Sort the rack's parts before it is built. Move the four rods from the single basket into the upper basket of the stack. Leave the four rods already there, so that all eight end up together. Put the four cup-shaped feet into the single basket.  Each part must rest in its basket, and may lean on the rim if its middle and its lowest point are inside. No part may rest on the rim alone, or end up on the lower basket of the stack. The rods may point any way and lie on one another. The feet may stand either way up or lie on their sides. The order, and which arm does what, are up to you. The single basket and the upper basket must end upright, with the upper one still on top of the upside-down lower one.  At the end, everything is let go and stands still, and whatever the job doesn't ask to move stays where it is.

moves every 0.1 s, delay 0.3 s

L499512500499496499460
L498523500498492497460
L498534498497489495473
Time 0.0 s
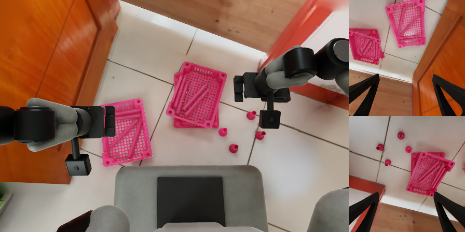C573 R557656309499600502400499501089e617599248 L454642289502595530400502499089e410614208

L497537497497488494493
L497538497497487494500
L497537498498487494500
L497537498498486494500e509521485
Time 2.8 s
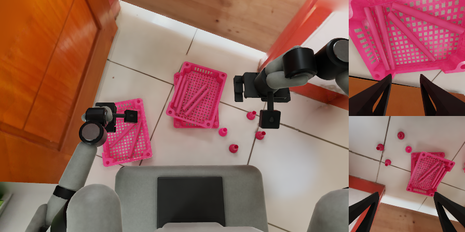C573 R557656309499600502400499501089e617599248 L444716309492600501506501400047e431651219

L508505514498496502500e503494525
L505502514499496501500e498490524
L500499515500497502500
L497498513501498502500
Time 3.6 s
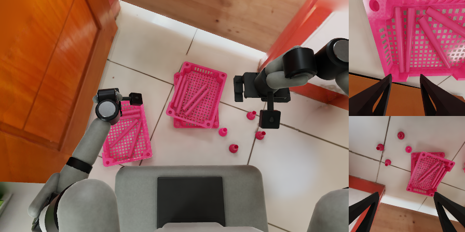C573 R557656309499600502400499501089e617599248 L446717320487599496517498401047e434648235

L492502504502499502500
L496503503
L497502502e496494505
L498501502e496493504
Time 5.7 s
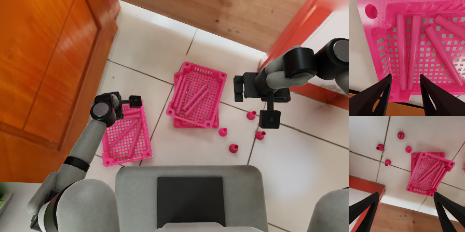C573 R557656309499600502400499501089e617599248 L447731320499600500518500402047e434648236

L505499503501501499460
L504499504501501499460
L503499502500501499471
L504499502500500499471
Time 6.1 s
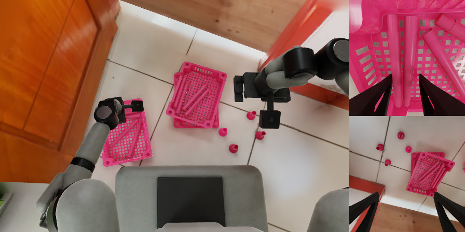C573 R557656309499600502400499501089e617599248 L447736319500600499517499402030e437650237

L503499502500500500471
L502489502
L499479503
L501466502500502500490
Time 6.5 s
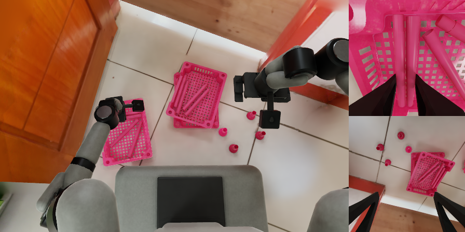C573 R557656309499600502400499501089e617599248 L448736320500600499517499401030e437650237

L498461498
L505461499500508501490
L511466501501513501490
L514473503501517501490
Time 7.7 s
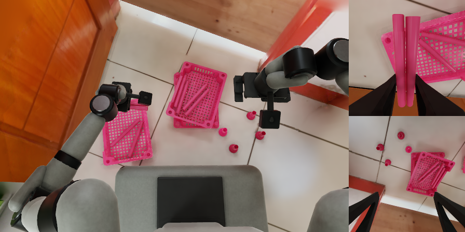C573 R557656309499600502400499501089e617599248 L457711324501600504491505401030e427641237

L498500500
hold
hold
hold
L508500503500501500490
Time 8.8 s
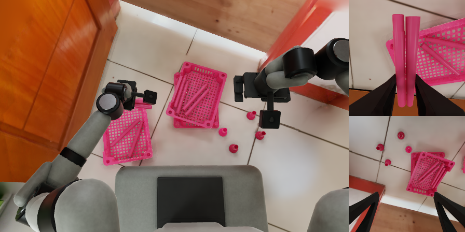C573 R557656309499600502400499501089e617599248 L463711327500600506487506401030e430642240

L536495516501504499490
L538494518502504499490
L540495516502505499490
L541496513502505498490
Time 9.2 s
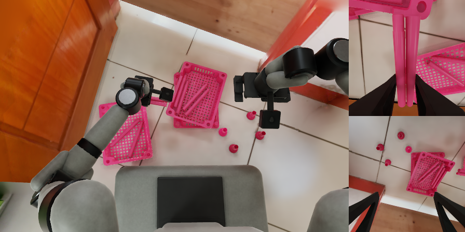C573 R557656309499600502400499501089e617599248 L478710332501600507481507402030e438643248

L539496513501505498490
L539496514501505499490
L540495515502505499490
L542495515502505498490e526494519
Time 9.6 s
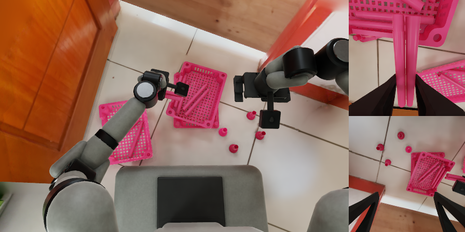C573 R557656309499600502400499501089e617599248 L492710337502600509476509403030e446644255

L541495515502505498490e526493519
L540494515502505499490
L542493515502505498490
L543497514502506498490
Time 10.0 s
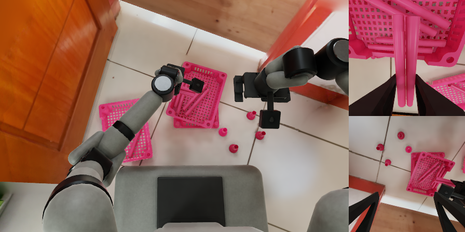C573 R557656309499600502400499501089e617599248 L505710343503599510471511405030e456643261

L542499514502505498490
L527498509501503499490
L522504506501503499490
L518510508502502499490
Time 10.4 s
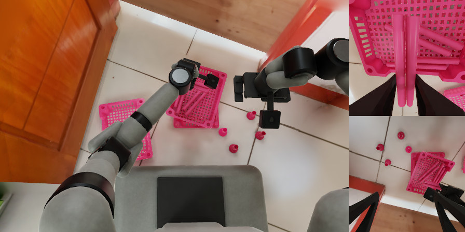C573 R557656309499600502400499501089e617599248 L519710348504599512465513407030e466640267

L518514505500502499490
L517505502
L511505501
L505507502
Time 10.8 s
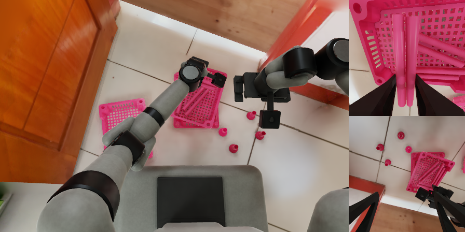C573 R557656309499600502400499501089e617599248 L525714351505599513462514408030e474638270

L504510500
L505508499
L507506499
L507504499
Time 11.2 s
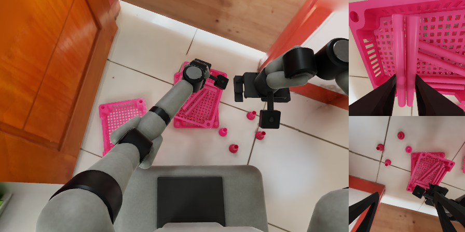C573 R557656309499600502400499501089e617599248 L526718351505599513462514409030e478637271

L506504500
L505504500
L506504499
L506503499
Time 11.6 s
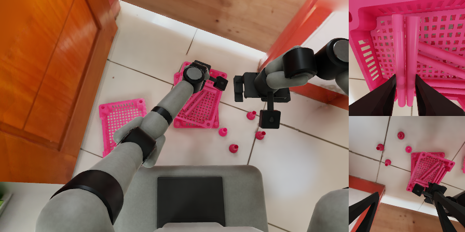C573 R557656309499600502400499501089e617599248 L526720351505599513462514409030e480637271

L506501499
L506499500
L505499500
L505499499
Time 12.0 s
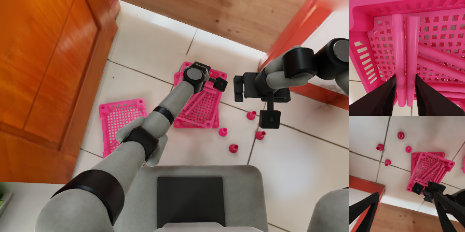C573 R557656309499600502400499501089e617599248 L526722351505599513462514409030e482636272

L504499500
hold
hold
hold
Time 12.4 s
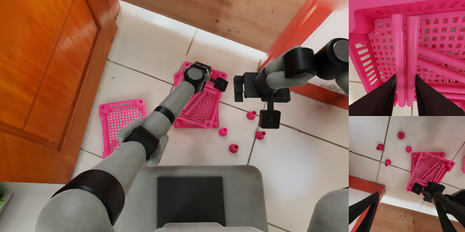C573 R557656309499600502400499501089e617599248 L527722351506599513462514409030e482636272

hold
hold
L499500500500500500514
L500500500501500500514
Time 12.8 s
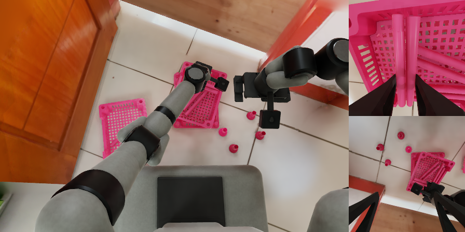C573 R557656309499600502400499501089e617599248 L528721351506599513461514409030e482636272

L499501499500500500513
hold
hold
hold
hold
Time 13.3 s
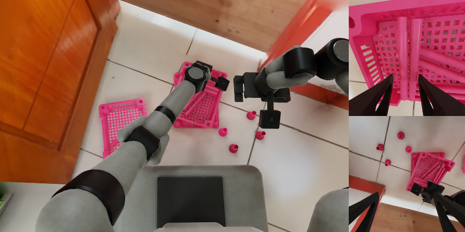C573 R557656309499600502400499501089e617599248 L528721352506599514461515409042e482636272

L497489498
L494478496
L483474490499496500500
L471476485498493501500
L464488480497489502491
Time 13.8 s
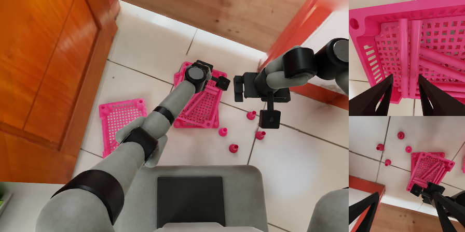C573 R557656309499600502400499501089e617599248 L529717351507599515461516409042e479637271

L463496478497487502491
L465503475496487502494
L465505475496486501500
L466505476496485501500
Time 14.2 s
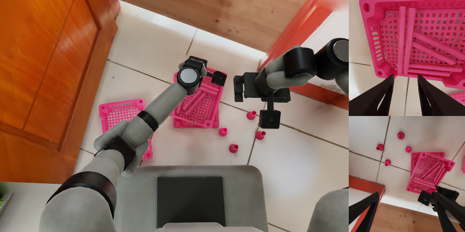C573 R557656309499600502400499501089e617599248 L518706346505599516474516405033e465642265

L466506476496486501500
L467507476496486501500
L466506477497486501500
L466505477497485501500e477497488
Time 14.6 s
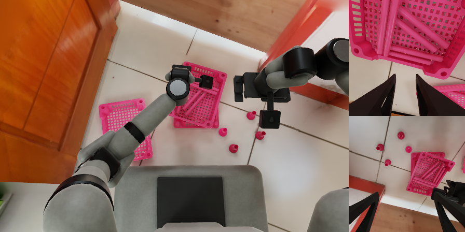C573 R557656309499600502400499501089e617599248 L506707338502599512493513401033e456645259

L467505477497485500500e476495489
L467505477497486500500
L467502482499486500500
L466503480498485500500
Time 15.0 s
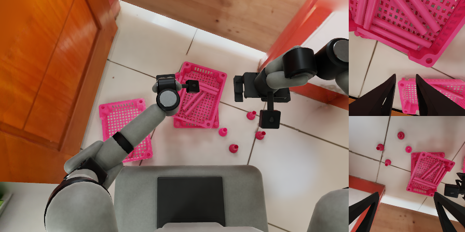C573 R557656309499600502400499501089e617599248 L495709330500600509511509401033e449646254

L467506476496485500500e480495487
L468505476496486500500e480493488
L466503480498486500500
L467502480499485500500
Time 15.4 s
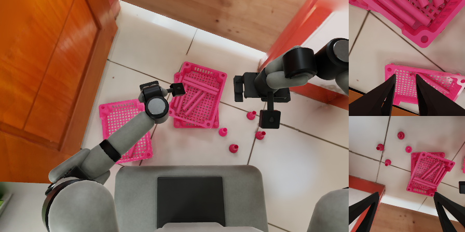C573 R557656309499600502400499501089e617599248 L483709323499600507531507405033e441645248

L466504478498485500500
L469505477498486499500
L468505478498485499500
L469507478498486500500
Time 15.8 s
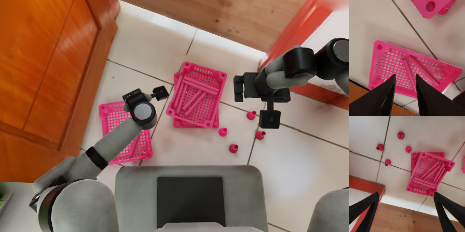C573 R557656309499600502400499501089e617599248 L471709315499600504550504413033e435644243

L473508480498488500500
L481507484498491499500
L487510488499494499500
L491512492499496500500e500504491
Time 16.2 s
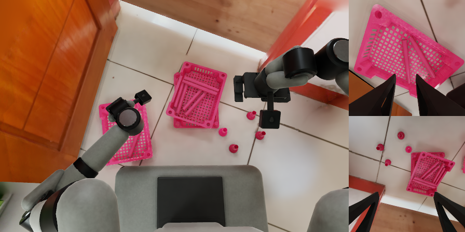C573 R557656309499600502400499501089e617599248 L458711306499600502567501426033e431645234

L494513493499497500500e502504493
L495510495499497500500
L495508496
L498506497
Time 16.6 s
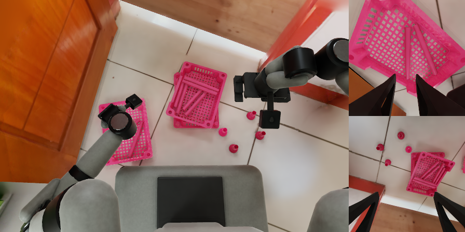C573 R557656309499600502400499501089e617599248 L454715303500600500572500431033e430647230

L500506499
L501506500
L501506500
L502506500
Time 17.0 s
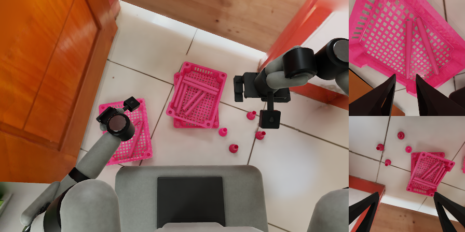C573 R557656309499600502400499501089e617599248 L452717302499600500573500432033e431647228

L501506500
L501505500
L501503500
hold
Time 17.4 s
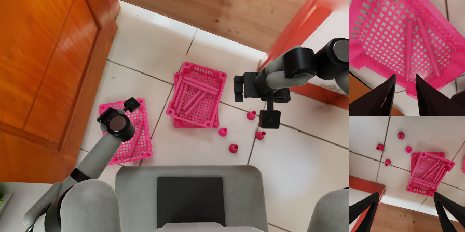C573 R557656309499600502400499501089e617599248 L452719302499600500573500432033e432649228

hold
hold
hold
hold
hold
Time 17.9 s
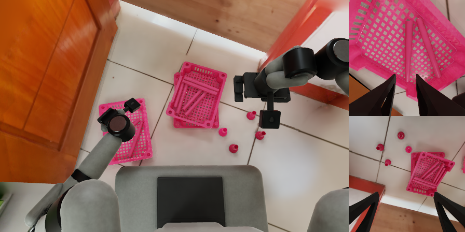C573 R557656309499600502400499501089e617599248 L452719302499600500573500432033e433650228

hold
L503515501500501499500
L506529501500502500500
L508534497
L507530498
L503521500
L500514501
